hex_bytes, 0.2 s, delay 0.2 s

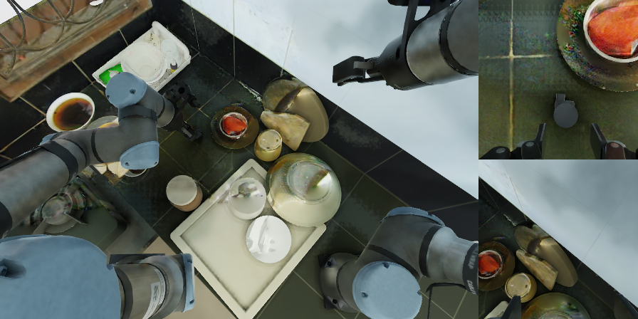R 232 351 299, 1 87 48, 100 -1 -1, 88. L -164 685 376, 22 95 22, 71 0 -71, 47. Camera 761, 0 93 37, 100 0 0

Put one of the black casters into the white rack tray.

8008008008008008000007FF800896800800800785
